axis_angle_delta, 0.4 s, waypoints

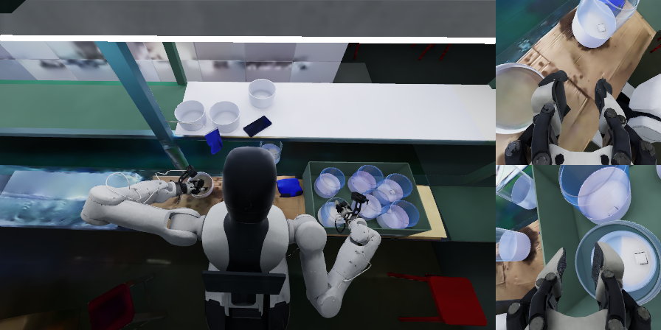R 205 -482 260, 81 12 -58, -18 -88 -44, 33. L 284 253 256, 37 -74 -56, -75 -59 29, 33. Camera -184 -25 1356, 49 3 -87, 3 -100 -1

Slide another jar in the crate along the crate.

right position: -0.6 1.9 -0.7; rotation: 0.05 0.28 0.96 2.2; gripper: 3.4
left position: 0.0 0.0 0.0; gripper: 3.4
